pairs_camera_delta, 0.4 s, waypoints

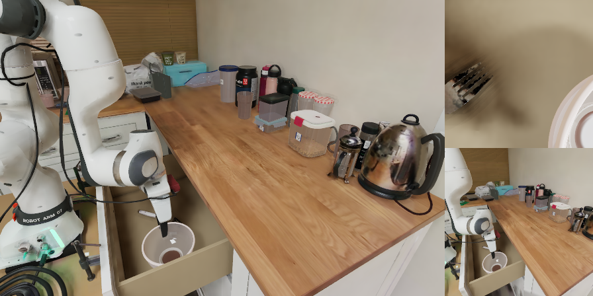R -198 267 801, 9 94 34, 44 27 -85, 40. Camera 484, 0 -88 -48

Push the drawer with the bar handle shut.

position x=-4 y=-44 z=-20 rotation rx=+0.5 ry=-0.5 rz=+0.7 grip=+1
